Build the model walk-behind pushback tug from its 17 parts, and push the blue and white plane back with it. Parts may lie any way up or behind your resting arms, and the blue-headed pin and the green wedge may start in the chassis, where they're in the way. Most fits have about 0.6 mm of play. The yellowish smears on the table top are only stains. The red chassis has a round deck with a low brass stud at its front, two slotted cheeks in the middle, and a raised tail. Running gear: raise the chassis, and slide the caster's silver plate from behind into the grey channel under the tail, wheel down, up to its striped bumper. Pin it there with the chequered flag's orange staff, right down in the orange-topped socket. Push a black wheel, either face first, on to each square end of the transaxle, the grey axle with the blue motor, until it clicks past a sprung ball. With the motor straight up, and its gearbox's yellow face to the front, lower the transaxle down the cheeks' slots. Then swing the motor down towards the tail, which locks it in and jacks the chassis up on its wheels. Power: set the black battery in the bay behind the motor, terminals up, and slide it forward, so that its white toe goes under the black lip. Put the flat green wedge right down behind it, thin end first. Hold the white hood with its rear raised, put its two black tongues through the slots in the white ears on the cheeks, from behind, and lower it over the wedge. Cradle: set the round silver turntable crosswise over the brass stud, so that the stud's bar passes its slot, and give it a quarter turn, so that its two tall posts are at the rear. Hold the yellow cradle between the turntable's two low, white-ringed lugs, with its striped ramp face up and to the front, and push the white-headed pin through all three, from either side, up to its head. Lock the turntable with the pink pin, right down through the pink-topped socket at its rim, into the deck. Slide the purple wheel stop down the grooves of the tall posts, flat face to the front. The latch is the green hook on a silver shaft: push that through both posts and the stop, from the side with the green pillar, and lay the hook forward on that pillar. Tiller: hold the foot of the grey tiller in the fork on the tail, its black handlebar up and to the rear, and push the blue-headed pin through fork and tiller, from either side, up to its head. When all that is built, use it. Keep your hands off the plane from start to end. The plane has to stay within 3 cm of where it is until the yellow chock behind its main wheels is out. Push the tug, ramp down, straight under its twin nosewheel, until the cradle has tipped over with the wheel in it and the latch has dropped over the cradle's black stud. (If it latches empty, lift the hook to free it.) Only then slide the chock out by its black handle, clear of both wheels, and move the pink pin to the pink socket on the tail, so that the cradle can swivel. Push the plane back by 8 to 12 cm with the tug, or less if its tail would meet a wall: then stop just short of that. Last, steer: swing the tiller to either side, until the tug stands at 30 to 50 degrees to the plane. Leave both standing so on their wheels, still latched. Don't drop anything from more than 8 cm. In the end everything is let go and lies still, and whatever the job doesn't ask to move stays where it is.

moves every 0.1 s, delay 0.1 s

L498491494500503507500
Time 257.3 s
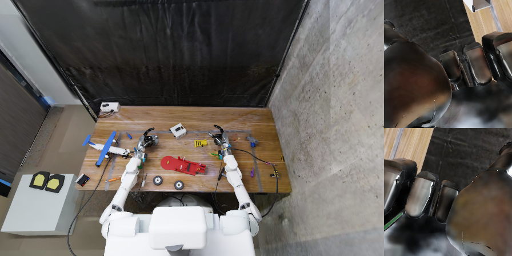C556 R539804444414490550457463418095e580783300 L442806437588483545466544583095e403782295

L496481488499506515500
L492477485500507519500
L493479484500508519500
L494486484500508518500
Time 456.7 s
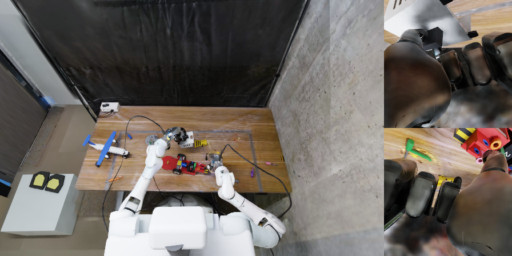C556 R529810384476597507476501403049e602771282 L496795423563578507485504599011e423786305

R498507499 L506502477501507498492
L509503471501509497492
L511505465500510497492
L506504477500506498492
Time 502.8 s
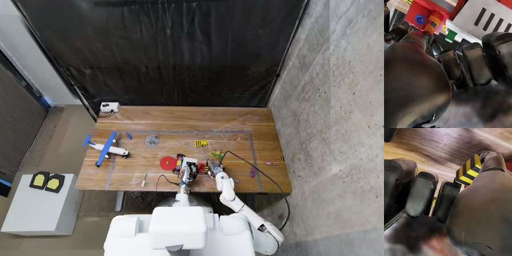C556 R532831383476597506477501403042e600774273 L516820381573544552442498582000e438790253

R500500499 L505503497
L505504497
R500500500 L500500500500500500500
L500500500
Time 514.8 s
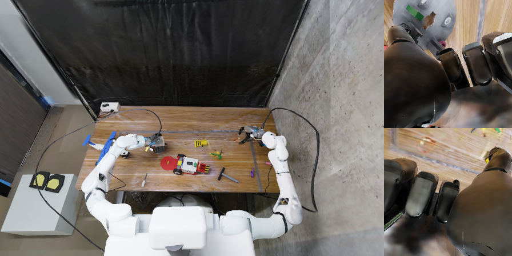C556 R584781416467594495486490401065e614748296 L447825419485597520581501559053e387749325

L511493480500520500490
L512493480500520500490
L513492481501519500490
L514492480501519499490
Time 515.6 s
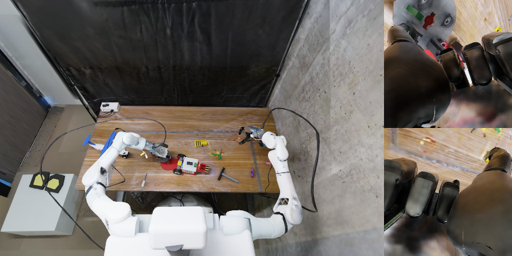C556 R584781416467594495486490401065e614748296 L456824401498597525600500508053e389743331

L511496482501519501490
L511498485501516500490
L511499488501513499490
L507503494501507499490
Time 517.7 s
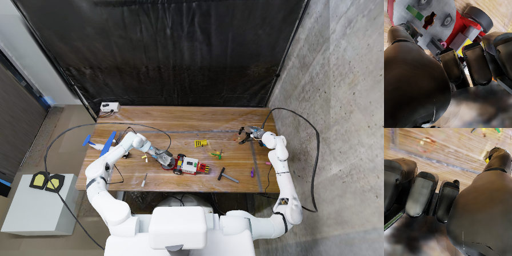C556 R584781416467594495486490401066e614748296 L461829392505597525598500479053e391738336

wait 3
L499502501
L499504503
L499506502
L500507500
L500507498
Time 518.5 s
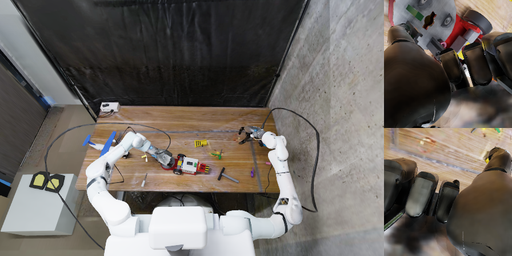C556 R584781416467594495486490401066e614748296 L461830393505597526598500480053e392739336

L501508497
L501507497
L500507498
L500507498e502497503
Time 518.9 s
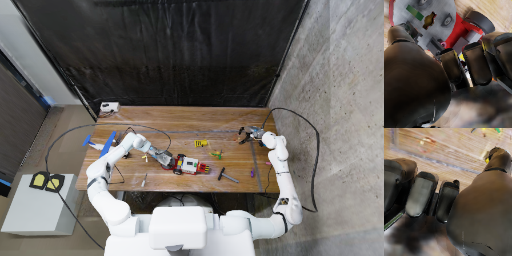C556 R584781416467594495486490401066e614748296 L461832393505597526598500480053e392739336

L501507498e502497503
L498505499
L498503499
L499502500
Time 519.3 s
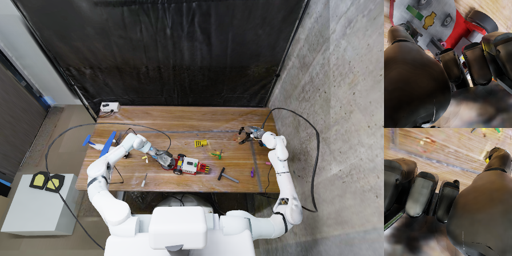C556 R584781416467594495486490401066e614748296 L461833393506597525598500480053e393739337

hold
hold
hold
L501500499500493501490
L503500499500486501490
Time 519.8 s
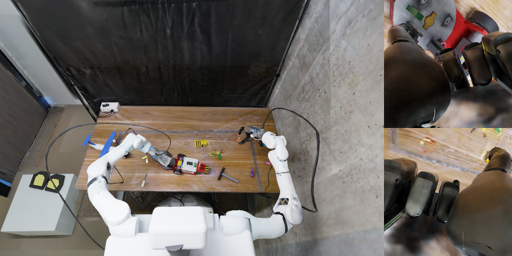C556 R584781416467594495486490401066e614748296 L461834393504597525598500482053e392739336

L503500498500482500490
L502500499501482500490
L502500499501482500490
L503500499500482500490
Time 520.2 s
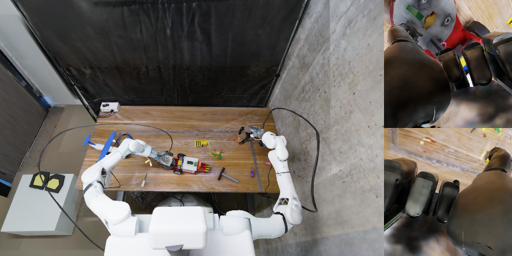C556 R584781416467594495486490401066e614748296 L463833393497597525600501506053e386742329

L503500499500482500490
L503500499501482500490
L503500499501482500490
L503500499500482500490
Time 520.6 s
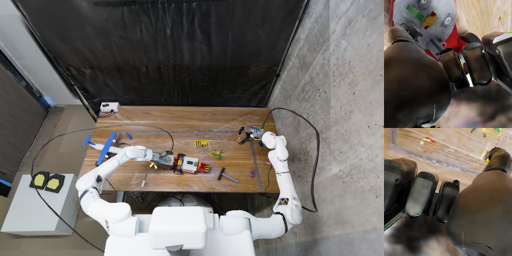C556 R584781416467594495486490401066e614748296 L464834393491597524595501532053e382745322

L504500499500482500490
L504500499501482500490
L504500499501483499490
L504500499500483499490
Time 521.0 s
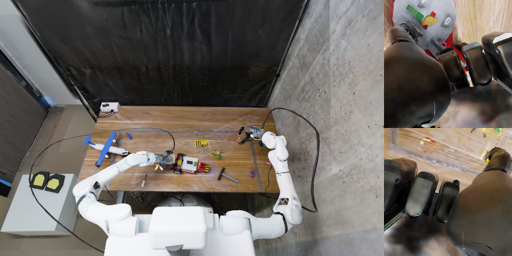C556 R584781416467594495486490401066e614748296 L465834393484596521583501555053e379748316

L505500500500482500490
L505499500500482500490
L507499499500482499490
L507499499500482499490
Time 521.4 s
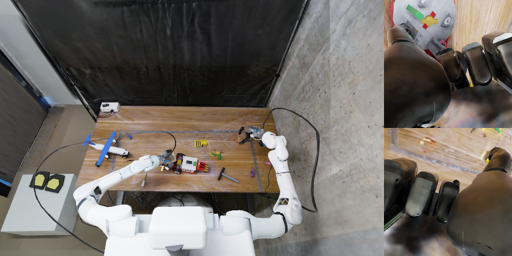C556 R584781416467594495486490401066e614748296 L466834395479596517566501575053e379752312

L508499499500483499490
L508499499500483499490
L508499500500482498490
L508499500500482498490
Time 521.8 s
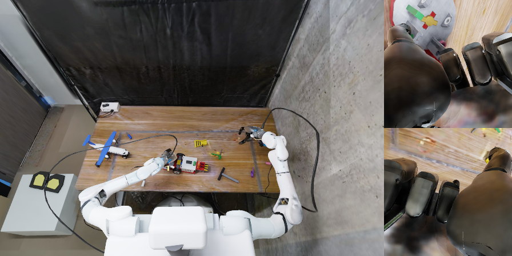C556 R584781416467594495486490401066e614748296 L466834396475596511544501590053e383759311

L508500500500483499490
L508500500500483499490e524525500
L507500500500490499490e516517499
L506500499499497498490
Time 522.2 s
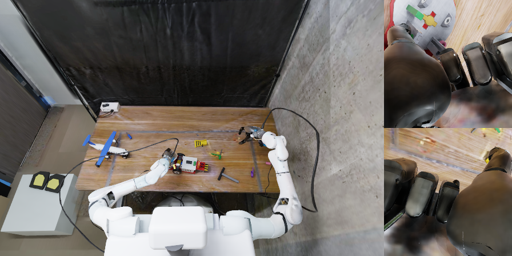C556 R584781416467594495486490401066e614748296 L468834396473596506522501597053e390766312

hold
hold
hold
hold
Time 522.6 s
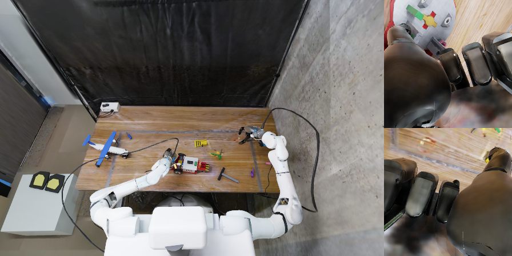C556 R584781416467594495486490401066e614748296 L469834396474596505521501598053e392768312

L500499501500497500490
L500499501500493500490
L501500501500495500490
L503500500
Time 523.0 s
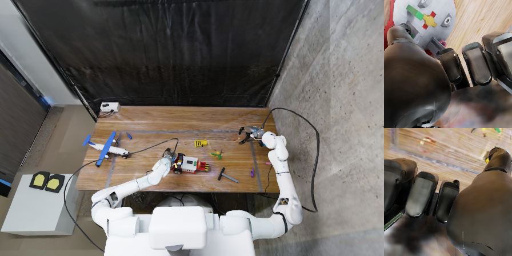C556 R584781416467594495486490401066e614748296 L468833397474596503516501599053e393769312

L502500500
hold
hold
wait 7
L500500500500500500530
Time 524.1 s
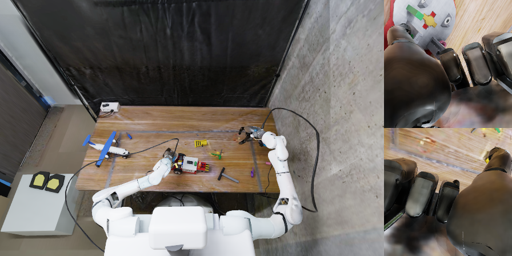C556 R584781416467594495486490401066e614748296 L469834397474596503515501599053e394769312

L500500500500500500530
L500500500500500500523
hold
hold
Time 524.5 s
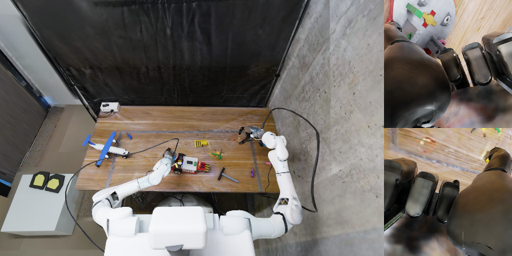C556 R584781416467594495486490401066e614748296 L469833397474596503515501599077e394769312

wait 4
L500497499
L501494499
L502487500
L502482502
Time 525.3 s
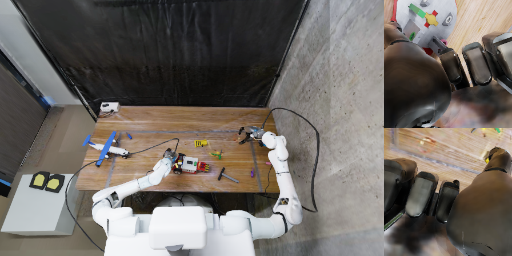C556 R584781416467594495486490401066e614748296 L469832396474596502516502599077e394769313

L507471506501500499500
L512464508501499498500
L522468516502498494500
L529478522501497492500
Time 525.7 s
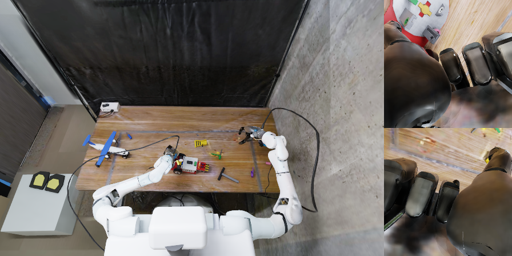C556 R584781416467594495486490401066e614748296 L473823397475597502515502599077e396767316

L529485524500496492500
L530489525500496492500
L530493525501496491500
L530496524500496491500
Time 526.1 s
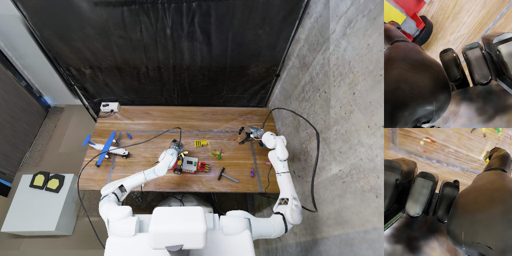C556 R584781416467594495486490401066e614748296 L484818406487599501510500599077e404769322

L518497515500497495500e514498510
L518498516500497495500e515498510
L524501520500497493500
L531503523500497492500
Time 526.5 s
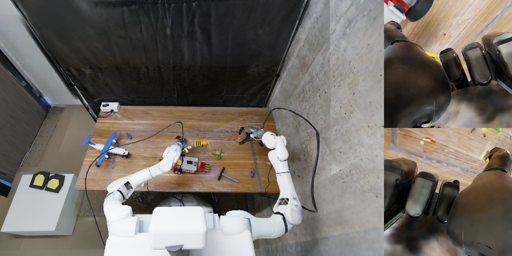C556 R584781416467594495486490401066e614748296 L493817413496600501506500600077e411769326

L518501516500497495500
L517502515500497495500
L523505520500497493500
L529507522500496492500
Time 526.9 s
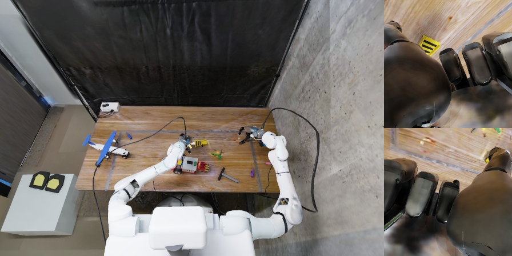C556 R584781416467594495486490401066e614748296 L502819420505600501502499600077e419770328

L517504514500497495500
L517506514500497495500
L521509519500497494500
L525512517499497494500
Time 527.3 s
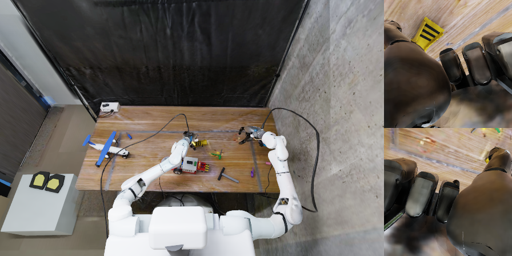C556 R584781416467594495486490401066e614748296 L511821426513599501498499600077e428771329

L517508513499498495500
L513507511500498496500
L510508511500498497500
L510509508499499497500
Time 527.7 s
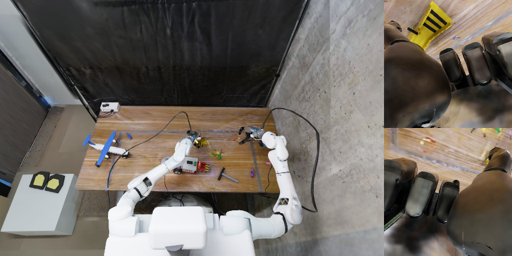C556 R584781416467594495486490401066e614748296 L518825431520598501495500600077e436771330

L508507507
L505504507500499498500
L506503506
L505503505500499499500
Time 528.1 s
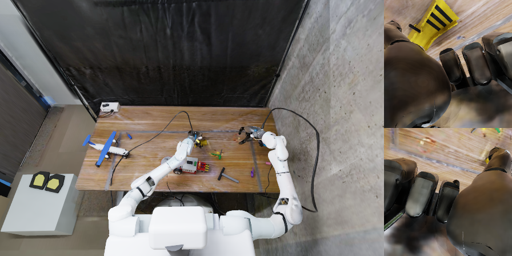C556 R584781416467594495486490401066e614748296 L521828434523597501495500600077e440770331

L505504505500499499500
L505503505
L503502504500499499500
L502500503
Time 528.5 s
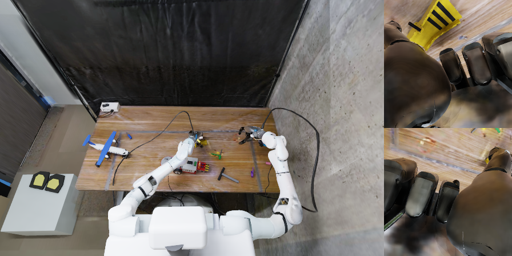C556 R584781416467594495486490401066e614748296 L523830435524597501493501600077e442769331

L501499502
hold
L500498501
L500498501
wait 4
L490506505501500499485
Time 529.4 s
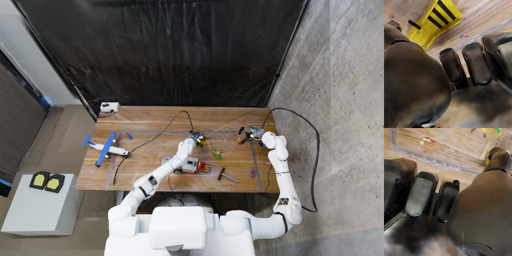C556 R584781416467594495486490401066e614748296 L523830435525597501493501600077e443769331

L481511509501500499485
L476515509500500500494
L483512505
L492512502
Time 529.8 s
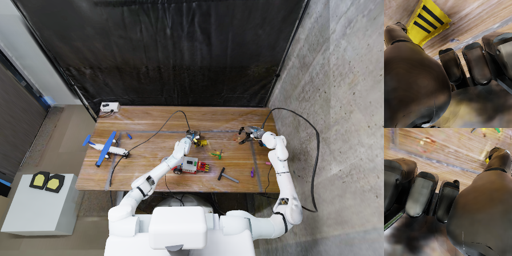C556 R584781416467594495486490401066e614748296 L517832438526597502494499600064e440769331

L496514501
L497515500
L499511499
L501509499
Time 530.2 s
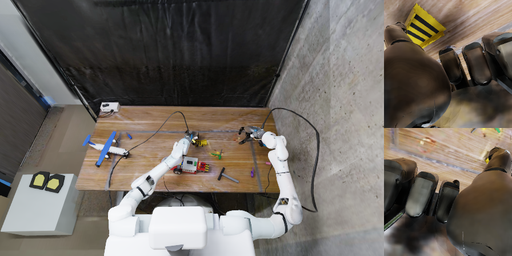C556 R584781416467594495486490401066e614748296 L515837439526597502494499600064e440769331

L502509499
L503510498
L503509499
L503508499
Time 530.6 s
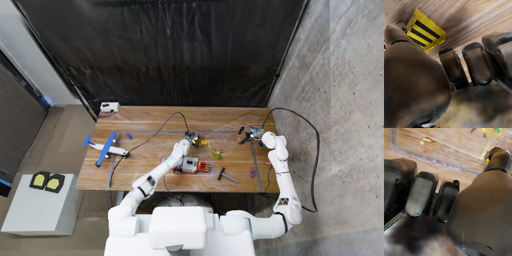C556 R584781416467594495486490401066e614748296 L516840440526597502493499600064e442769331

L501505499
L501502498
L501501498
L501501498
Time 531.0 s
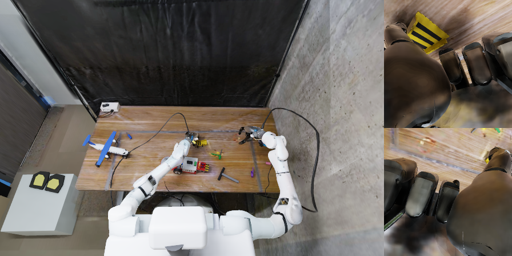C556 R584781416467594495486490401066e614748296 L517841440526597502493499600064e443769331

L500502498
L499503499
L499502499
hold
hold
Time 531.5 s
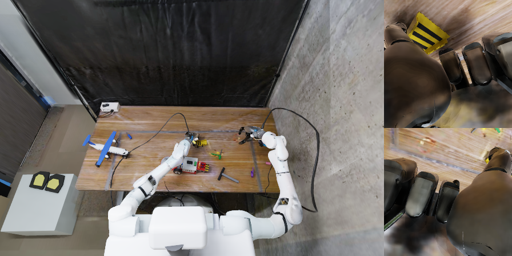C556 R584781416467594495486490401066e614748296 L517841439526597502494500600064e443769331

hold
L500501500500500499460
L500501500500500499460
L500500500500500500460
L499500500500499500460
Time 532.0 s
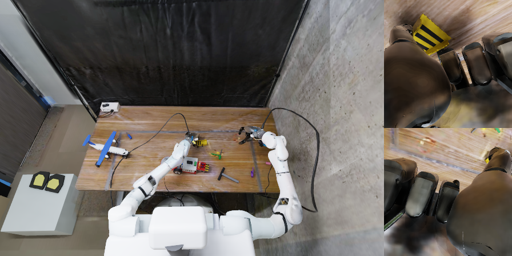C556 R584781416467594495486490401066e614748296 L517841439526596502494499600047e443769331

L499500500500499500460
hold
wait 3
L500486500
L499472500
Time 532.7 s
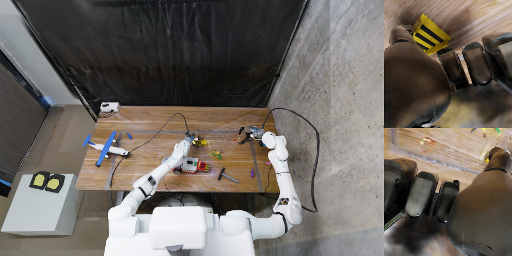C556 R584781416467594495486490401066e614748296 L516841439526597502493500600047e442770331

L487464498
L473466494500500499490
L464476491499499499490
L464483490499498498490
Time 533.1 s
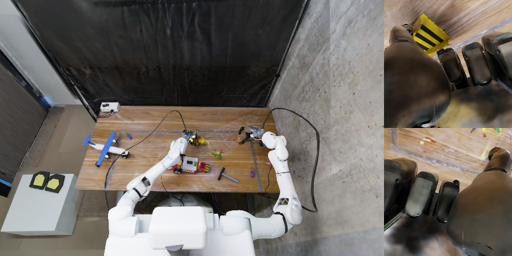C556 R584781416467594495486490401066e614748296 L510829436526596501493501600047e432771329

L468487490
L468488490
L467487489500499499490
L467487490
